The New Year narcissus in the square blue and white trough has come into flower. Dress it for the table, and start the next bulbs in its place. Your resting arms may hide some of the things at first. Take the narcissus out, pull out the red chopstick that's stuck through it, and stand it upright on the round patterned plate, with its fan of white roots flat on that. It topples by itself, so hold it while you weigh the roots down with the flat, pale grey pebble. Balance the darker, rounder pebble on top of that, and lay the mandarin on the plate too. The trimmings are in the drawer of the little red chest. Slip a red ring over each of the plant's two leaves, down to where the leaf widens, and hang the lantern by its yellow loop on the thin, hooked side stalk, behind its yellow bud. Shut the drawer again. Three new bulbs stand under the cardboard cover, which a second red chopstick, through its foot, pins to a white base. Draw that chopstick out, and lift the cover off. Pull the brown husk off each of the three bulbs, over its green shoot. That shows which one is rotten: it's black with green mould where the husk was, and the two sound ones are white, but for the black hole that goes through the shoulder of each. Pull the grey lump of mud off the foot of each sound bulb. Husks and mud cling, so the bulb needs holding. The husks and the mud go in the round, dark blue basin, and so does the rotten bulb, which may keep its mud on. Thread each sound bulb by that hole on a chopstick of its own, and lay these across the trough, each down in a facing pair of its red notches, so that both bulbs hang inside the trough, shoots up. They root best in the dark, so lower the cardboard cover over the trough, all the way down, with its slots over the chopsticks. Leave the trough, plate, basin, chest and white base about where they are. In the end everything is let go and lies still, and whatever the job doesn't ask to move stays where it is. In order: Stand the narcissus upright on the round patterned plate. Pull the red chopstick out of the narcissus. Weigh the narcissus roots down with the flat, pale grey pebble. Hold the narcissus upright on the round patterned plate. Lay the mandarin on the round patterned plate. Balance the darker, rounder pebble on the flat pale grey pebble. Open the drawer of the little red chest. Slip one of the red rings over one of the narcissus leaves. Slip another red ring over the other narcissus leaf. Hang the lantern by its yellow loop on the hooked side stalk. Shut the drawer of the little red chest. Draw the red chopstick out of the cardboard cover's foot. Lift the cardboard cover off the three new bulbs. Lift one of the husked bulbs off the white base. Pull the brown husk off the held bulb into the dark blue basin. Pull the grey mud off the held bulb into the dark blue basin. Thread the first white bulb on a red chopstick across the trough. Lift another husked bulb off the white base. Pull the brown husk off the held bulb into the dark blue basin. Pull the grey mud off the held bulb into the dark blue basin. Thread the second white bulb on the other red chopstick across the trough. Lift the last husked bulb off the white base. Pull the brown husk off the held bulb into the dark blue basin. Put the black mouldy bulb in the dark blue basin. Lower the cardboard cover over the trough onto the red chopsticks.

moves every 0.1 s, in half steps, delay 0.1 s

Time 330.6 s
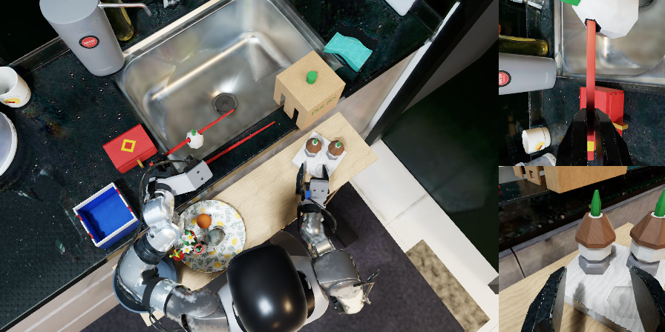C572 R545774342508507599600500492052e560757254 L452729332493555583534580450005e439731266

L505498498
L505498498
L505498498
L505498498
L505498498
L504498499
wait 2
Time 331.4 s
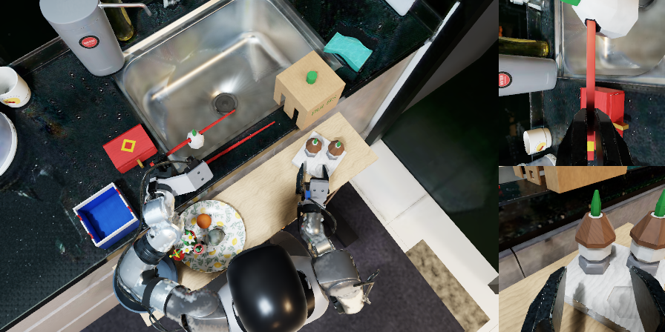C572 R545774342508507599600500492052e560757255 L453729332493554584533580450005e439731264

hold
hold
hold
L503504499
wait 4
R501508515 L476492483504502499495
R504516531 L452484468507504498495
R506522542500498500500 L439470457514504496495
R505516534 L461468472513506498495
R506512536 L459466473511506500495
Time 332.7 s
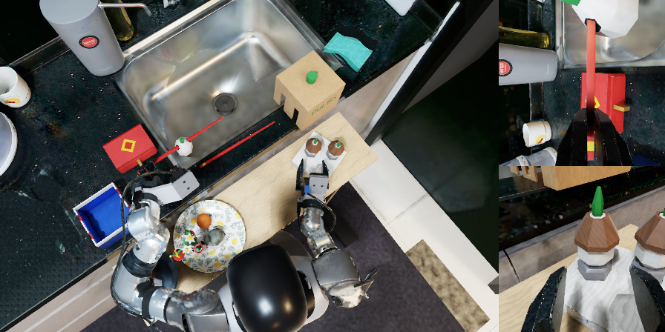C572 R546777347507507600600498493052e559758260 L444727326495551586533582453005e436733255

R504508542 L447468471508504501495e488492449
R504506550 L430474463506502500495e489492441
R505506535 L454478473507504498495
R505504527 L454480473509504499495
R504500525 L444484466510502501495
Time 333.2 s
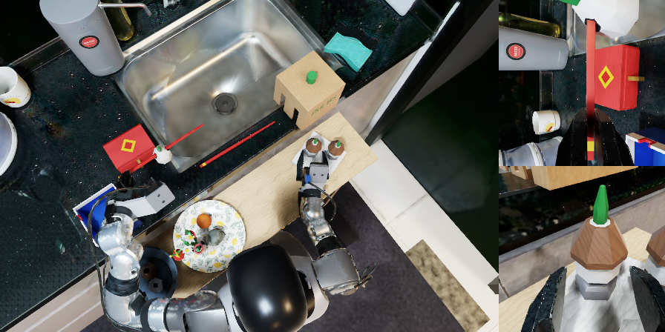C572 R546779354507507599600498493052e558759266 L433723320496549587532583455005e435733246

R503496529 L430488458509500503495
R501496522 L451486470509502503495
R499496515 L450486468509502505495
R499494510 L444492461507500505496
R499492510 L431498455508500503495
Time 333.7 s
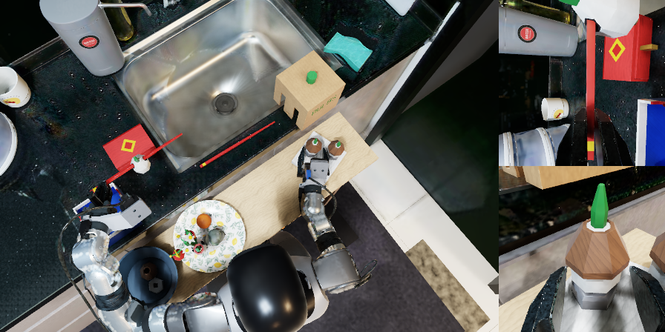C572 R547779356507508599600498493052e558759268 L419723312494544589531586459005e435735241

R497492509 L452496466508500503495
R497492509 L453498465507500505495
R497492509 L448504461505500504496
R497492509 L436510454505500504495
R497492509 L455504465505500504495
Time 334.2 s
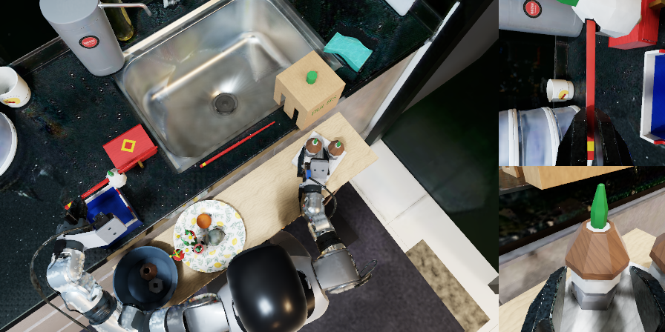C572 R547779356507508599600498493052e558759268 L406724304491540591529588464005e436735237

R497492508 L459512465504500508495
R500496506 L457522460503500510496e500490481
L445528451502498511495e498484482
L462518463503498510495
L481524481504500506495
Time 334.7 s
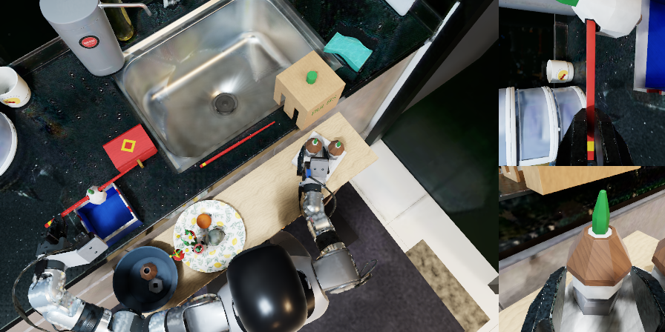C572 R547779357507507599600499493052e558759269 L396729295487538591526590466005e436733235

L490536492
L495530496
L498530499
L502530501
L502534501
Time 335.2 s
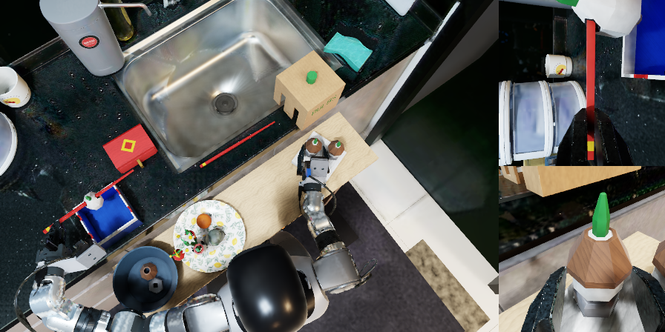C572 R546778357507507599600499493052e558759269 L394735295486537592525591467005e436735235

L502522501
L502518501
L502518501
L502518501
L502518501
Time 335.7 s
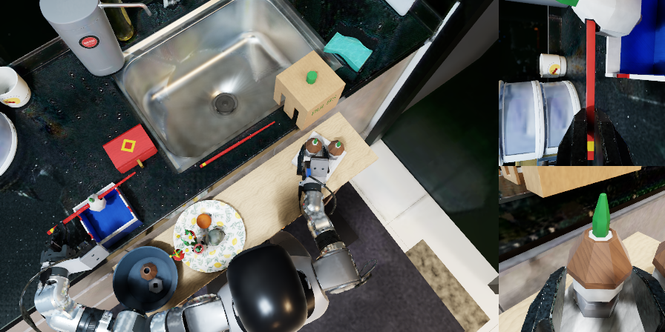C572 R546778357507507599600499493052e558759269 L394740295486537592525591467005e437737235

L502518501
L504518501
L504512501
L504506501
hold
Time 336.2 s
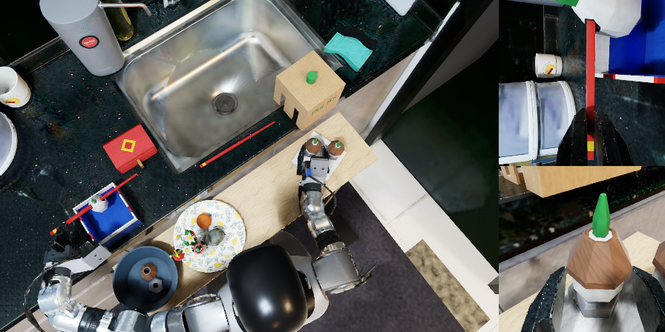C572 R546778357507507599600499493052e558759269 L394743295486537592525591467005e437738236

hold
hold
hold
hold
hold
L500494500
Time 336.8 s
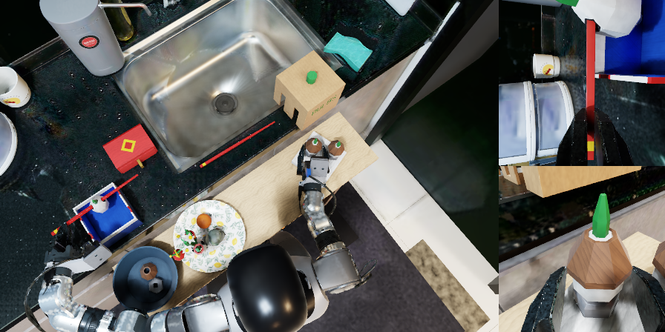C572 R546778357507507599600499493052e558759269 L394744295487538592524591466005e437738235

L500494500
hold
hold
hold
R500500500500500500460 L497502501
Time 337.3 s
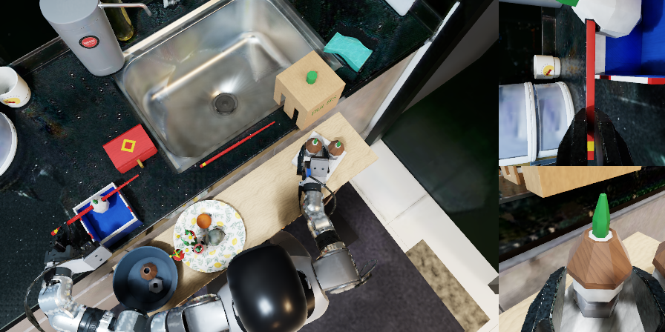C572 R546778357507507599600499493052e558759269 L394744295487538592524591466005e437737236

R500500500500500500460 L497508503
R500500500500500500462 L497514503
R501500498500500500463 L497520503
R500500500500500500463 L499516502
R500500500500500500463 L499510502
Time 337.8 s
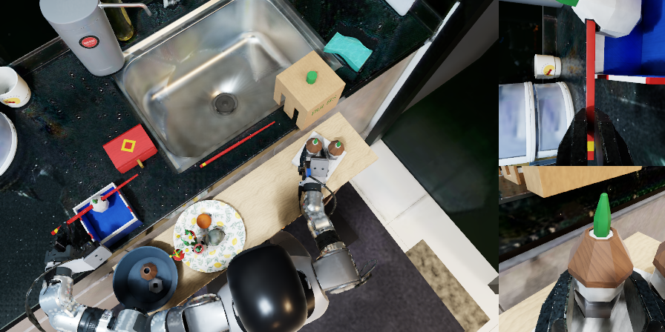C572 R546778357507507600600499493038e558759269 L394745296487537592524591467005e437737236

L499508502
L500506500
L500506500
hold
hold
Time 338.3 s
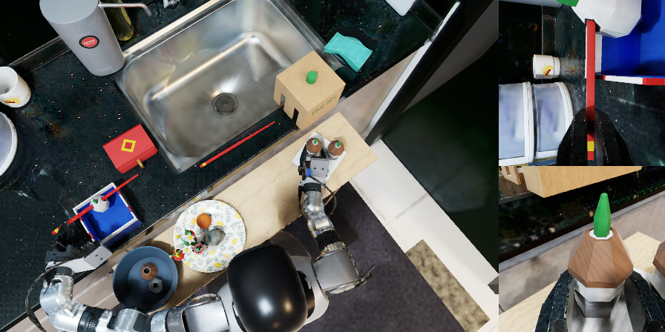C572 R546778357507507600600499493038e558759269 L394746296487537592524591467005e437737236

hold
L500504500
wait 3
L500508500
L500512500
L500512500
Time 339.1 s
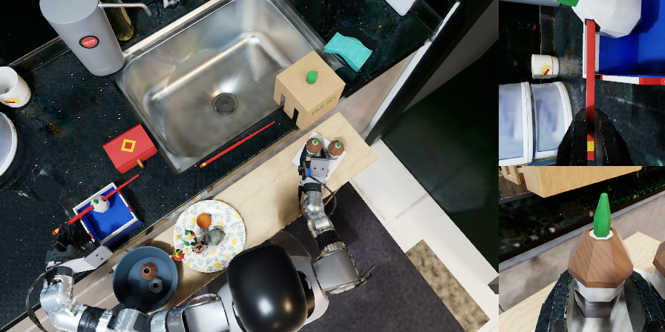C572 R546778357507507600600499493038e558759269 L394747296487537592524591467005e437738236

L500514500
L502518501
L502516501
L501512498
L499508497
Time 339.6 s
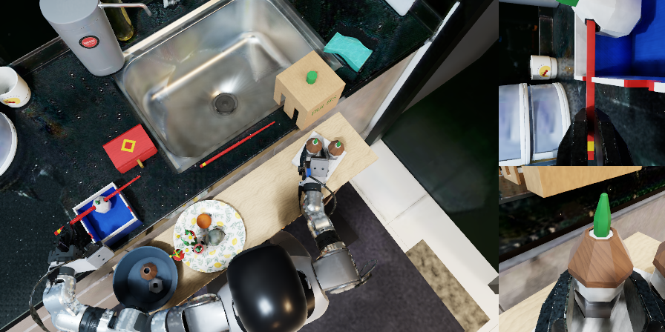C572 R546778357507507600600499493038e558759269 L394749296487537592523591467005e437738237

L499506497
L498504499
L500504500
L500504500
hold
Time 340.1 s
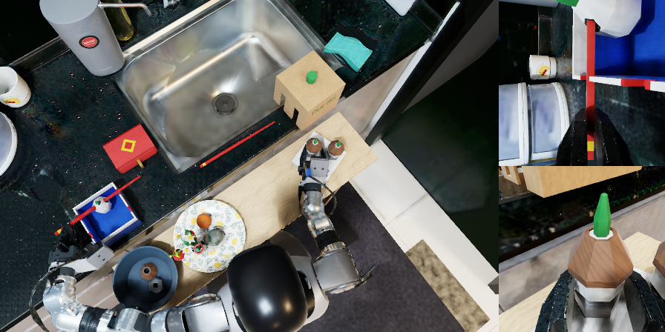C572 R546778357507507600600499493038e558759269 L394749296487537592523591467005e437738237

hold
L501504498
hold
L500502500498500499524
L500504500498500499524
L500504500498500499516
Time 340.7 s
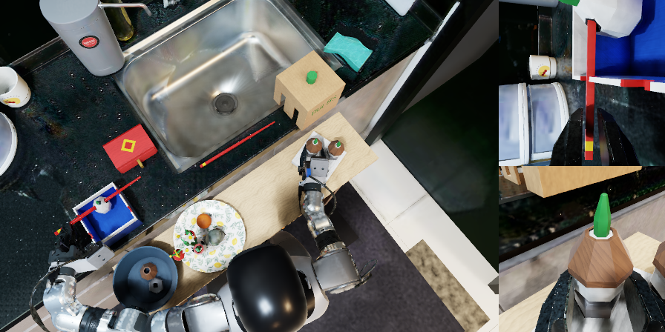C572 R546778357507507600600499493038e558759269 L394749296487537592524591467026e437738236

hold
hold
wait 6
R501488498 L503492480
R501474498 L506486460
R495446490 L508458454506496494500
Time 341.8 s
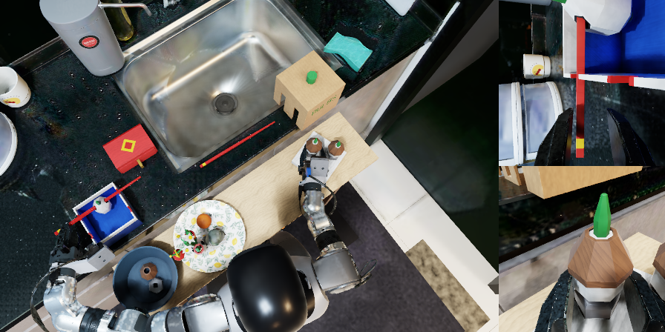C572 R546776358507507600600499493038e559758268 L394751292487541590525590463027e438738234

R492428480 L506438460510490489500
R473426467498484499490 L507420479512484477500
R455432459498472499490 L508416490514480467500
R441448456499462502490 L523424508513484458526
R432458457499456502490 L534436518511488455526
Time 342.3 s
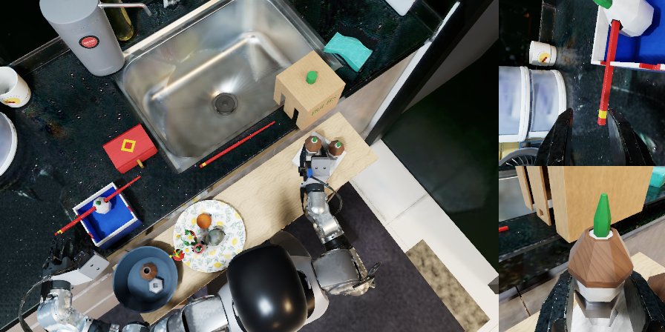C572 R541762352494507600600498506038e565756264 L396737288484539591543585471039e440739228

R432466459499454502490 L551448529510496453515
R434468460499456502490 L563460533508500452500
R457480472499472504490 L547474523507502468500
R460482475497474501490 L551486524504504472500
R454480475497472501490 L558486527502504469500
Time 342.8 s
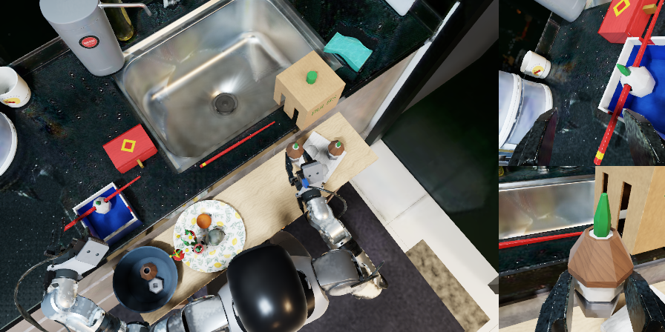C572 R528756345467507594594499534038e571753264 L407729294494537593566571475054e440739229

R455480476497472501490 L561488526502506469500
R451480476499472502490 L565490525502506469500
R447476477499470502490 L570490524502508469500
R447476477501470503490 L571492523500508470500e496496505
R441476475499468502490 L571494521499510468500
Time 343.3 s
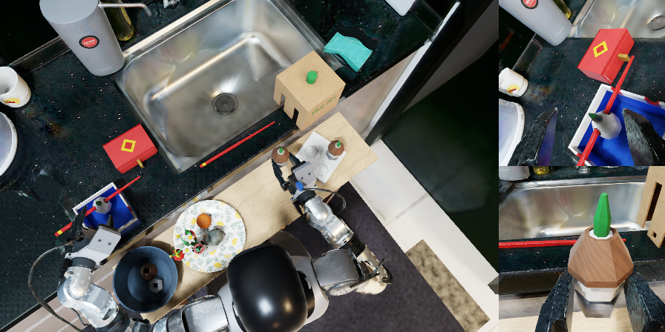C572 R517752340446508584584499554038e573751267 L422725300508536593578556472054e439739231

R435474475499466502490 L575492522497512465500
R444478478499470502490 L562494517497510471500
R443482476499470502490 L556496515493512470500
R435482473499468502490 L554496515494514468500
R442482478500472500490 L545496511495512473500
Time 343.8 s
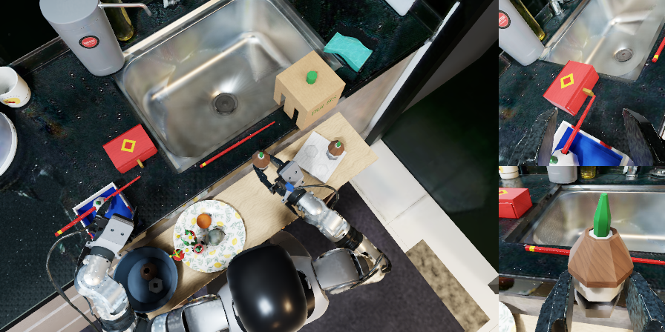C572 R503747335427507568569500573038e572751274 L437722304525533591585538463054e437738234

R440486477498470499490 L539498509493514472500
R435486475498468499490 L537496509492516470500
R443488480497472501490 L529494508495514473500
R441490480497472501490 L526498505493516472500
R436488478497470501490 L527496503492518470500
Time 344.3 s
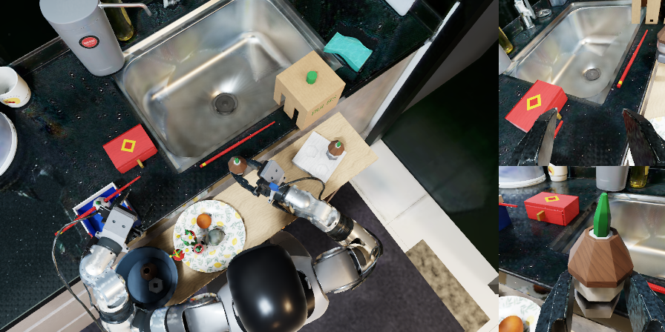C572 R490743329414507550550500587038e567750284 L445720306541530586585521452054e436736239

R441488480498472499490 L520494503492516474500
R441490480496472499490 L520496498490518473500
R435488479497468501490 L520496497491520471500
R445488483497474501490 L517496495492516474500
R445490483498472499490 L507498498495508485500
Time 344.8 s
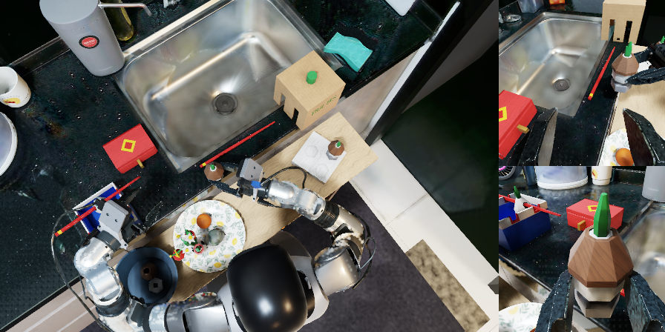C572 R474740324404507526526500597038e559748294 L450718306558525577580501439054e435735242

R438484478497466501490 L501500498498504493500
R450486485497472501490
R455488489497476501490
R458484487499476502490
R454480486499474504490
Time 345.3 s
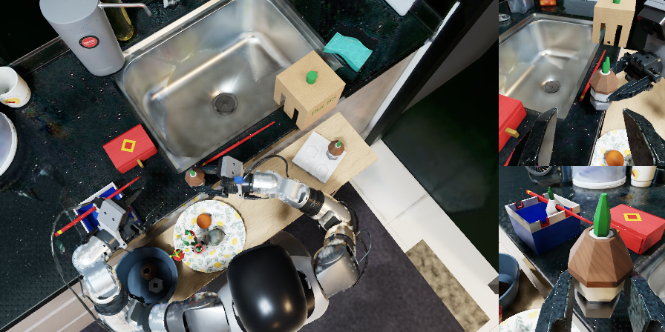C572 R464739319400508506506500600038e552746300 L450718306560525576579499438054e435734243

R472486495499484504490
R475486498499486504490
R477484498501488503490
R477482498501488503490
R480484497501490504490
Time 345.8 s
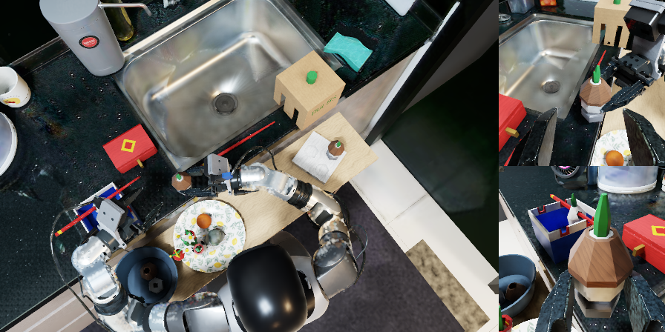C572 R458738317401508493493502600038e546743303 L450718306560525576579499438054e435735243

R482482498501490504490
R482482498501490504490
R482480498501490504490
R484482498501492504490
R489482502502496505490
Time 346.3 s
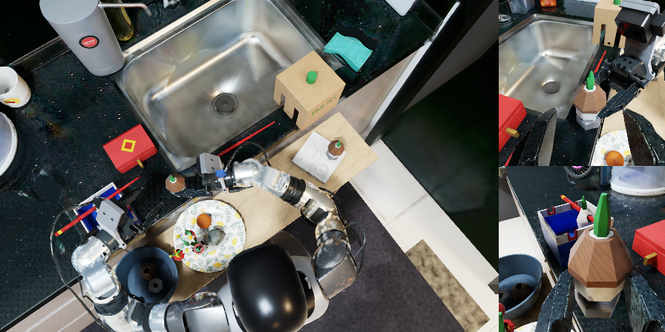C572 R455737315401508485485502599038e542741304 L450718306560524576579499438054e435735243

R494484504
R497482503
R495482502
R495482502
R497482503
R497482503
R497482503
R497482503
R497482503
R497482503
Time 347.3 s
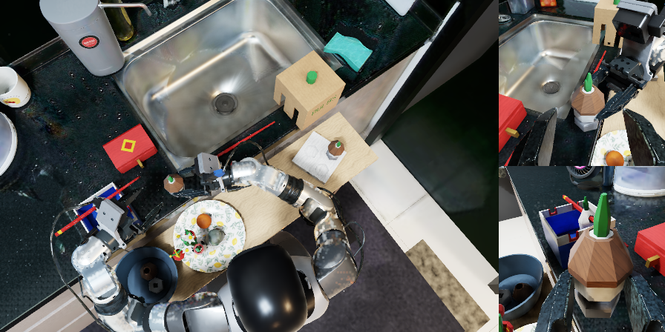C572 R455737315402508484485502599038e542741305 L450718306560524576579499438054e435735243

R497484503
R499490504
R499494502
R499496502
hold
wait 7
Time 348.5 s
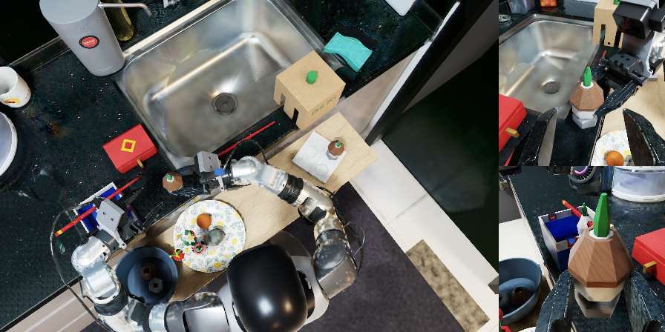C572 R454736316401506485485501599038e541740305 L450718306560524576579499438054e436735243

L509514516
L519530530500504500500
L528540540497506501500
L527536539499504504500
L519526530
L517520525
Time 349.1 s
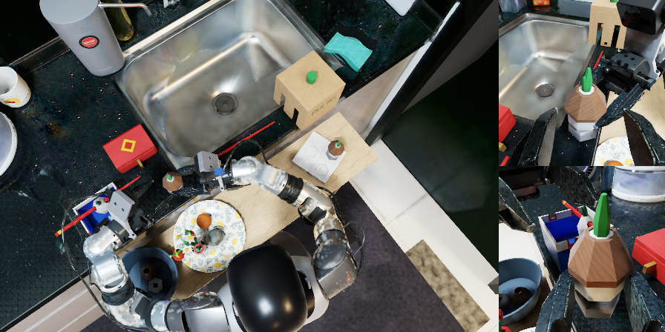C572 R454736316401506485485501599038e541740305 L455725313563523574576497436054e437739247

L515514522
L516512520
L513510517
L511508517
L509504512
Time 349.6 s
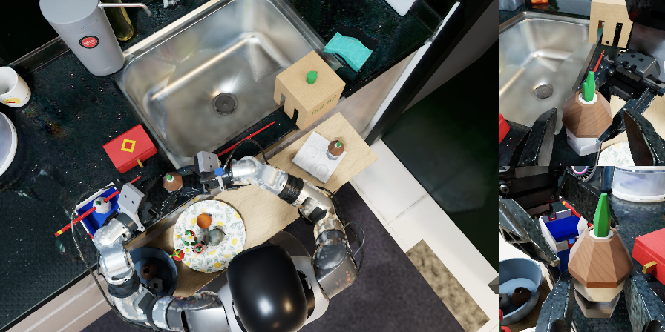C572 R454736316401506485485501599038e541740305 L458727316563524574577497436054e438741249

L509504512
L509506512
L510506514
L507504511
L504500506
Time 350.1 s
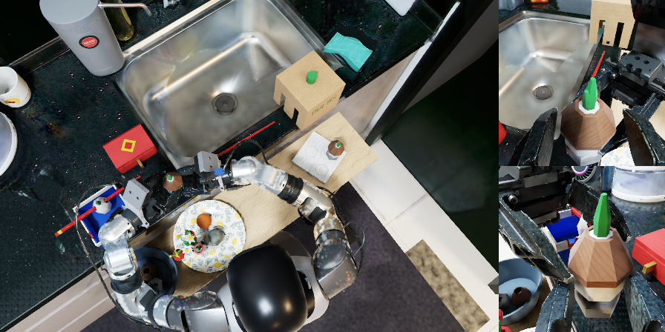C572 R454735316401506485485501599038e541740305 L460728318563524574576497436054e439742251

hold
hold
hold
hold
hold
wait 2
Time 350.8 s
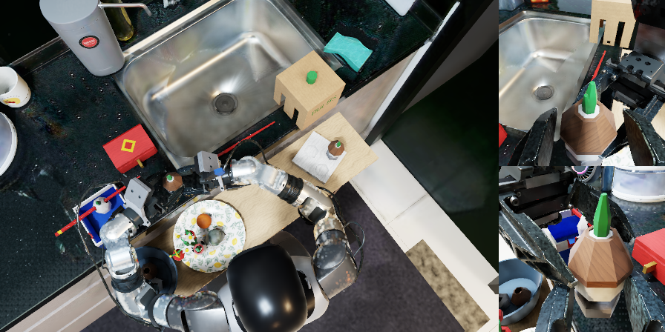C572 R454735316401506485485501599038e541740305 L460728318563525574577498436054e439742252

hold
L499502502
L500504500
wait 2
L498502499500502500460
L498502499500502500460
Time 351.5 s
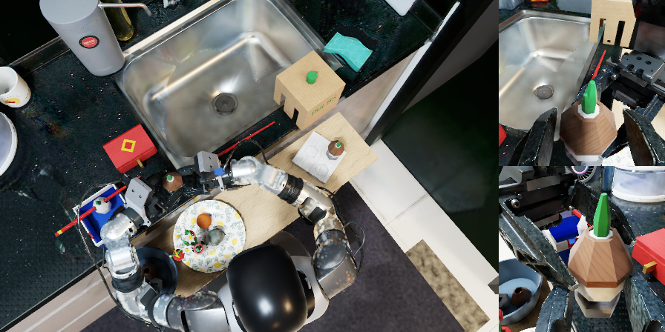C572 R454735316401506485485501599038e541740305 L460728319562525574577499436043e439742252

L500502500500502500460
L500502500498500499460
L501502498498500499460
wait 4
L500488500
L500474500
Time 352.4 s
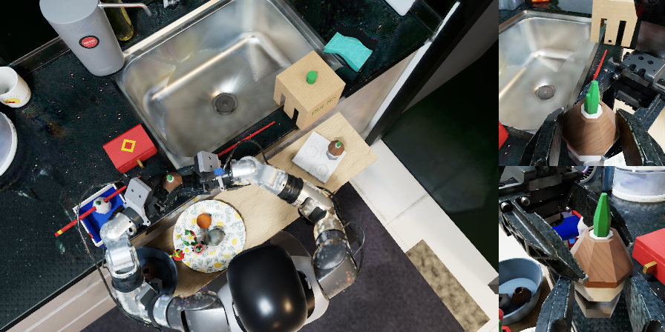C572 R454735316401506485485501599038e541740305 L460728319562525574577498436043e439740253

L500450500
R500506500 L501434498
R500504500 L501424498
L503422499
L500454500
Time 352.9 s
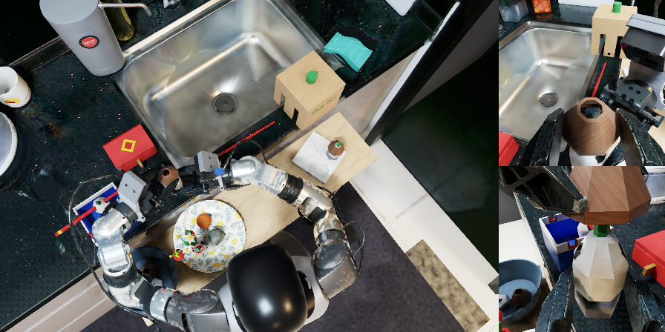C572 R454735316401506485485501599038e541740305 L460712319562524575577501436043e436733257

L500488500495502496490
L500506500
hold
hold
hold
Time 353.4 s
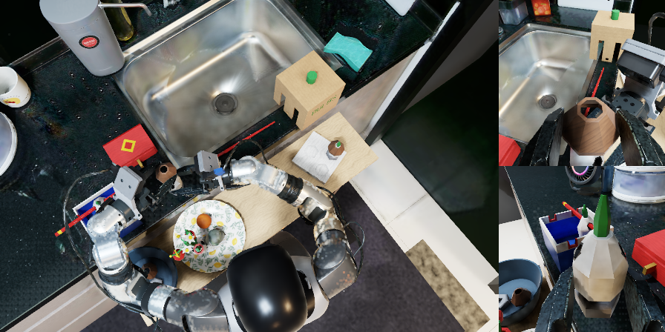C572 R454735316401506485485501599038e541740305 L459711319562525574577498436043e436729258

hold
L483500477500498500490
L466502452500494500490
L452498437502492501490
L471490456506498500490
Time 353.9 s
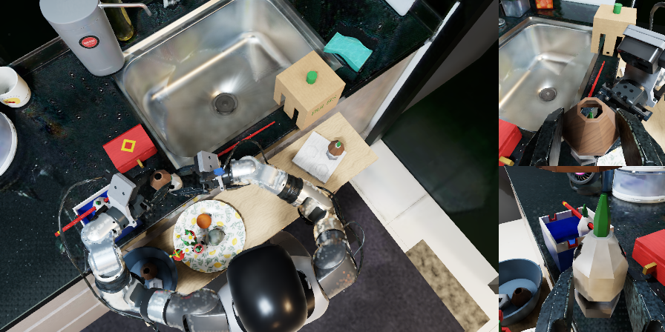C572 R454735316401506485485501599038e541740305 L454713312560527575579496438043e435730252

L476504460506494500490
L473526455502490501490
L467540444501484503490
L474518459504488506490
L477522462504486508490
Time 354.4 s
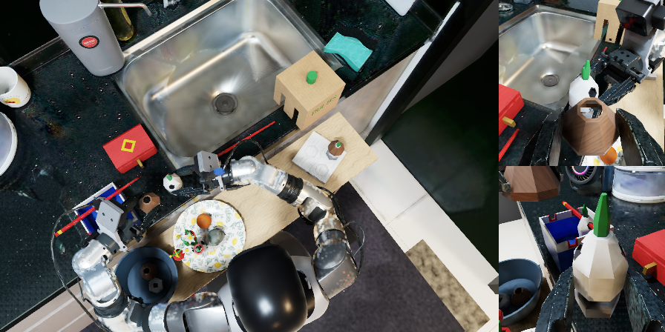C572 R454735316401506485485501599038e541740305 L449720302556527578582495443043e436735240

L478538459497486509490
L477556452492484510490e524526432
L482532466497488509490e518512449
R501488498500492500490 L485532465497490509490
R501474498501482498490 L486540461494490511490
